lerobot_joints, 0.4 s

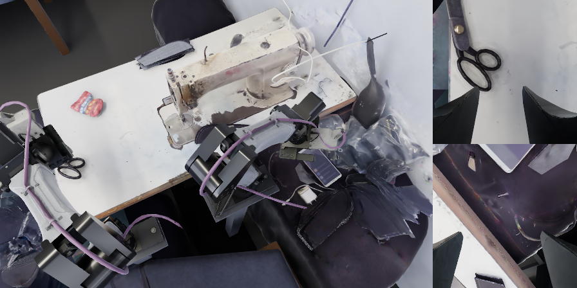R joints -75 60 30 -33 10 54, 58 -406 50, -5 -48 -87, -76 58 -28, 86. L joints 22 63 48 -34 20 10, 280 248 150, 71 -8 -70, 3 -99 14, 47. Camera -203 -9 857, 40 -19 -90, -44 -90 -1
{"right_j1.pos": -74.9, "right_j2.pos": 59.6, "right_j3.pos": 30.2, "right_j4.pos": -33.3, "right_j5.pos": 10.0, "right_j6.pos": 53.8, "right_grip.pos": 99, "left_j1.pos": 21.9, "left_j2.pos": 63.0, "left_j3.pos": 48.0, "left_j4.pos": -33.5, "left_j5.pos": 19.9, "left_j6.pos": 9.8, "left_grip.pos": 54}

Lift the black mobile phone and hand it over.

{"right_j1.pos": -88.1, "right_j2.pos": 73.3, "right_j3.pos": 31.7, "right_j4.pos": -25.0, "right_j5.pos": 5.2, "right_j6.pos": 52.6, "right_grip.pos": 100, "left_j1.pos": 21.9, "left_j2.pos": 63.0, "left_j3.pos": 48.0, "left_j4.pos": -33.5, "left_j5.pos": 19.9, "left_j6.pos": 9.8, "left_grip.pos": 54}
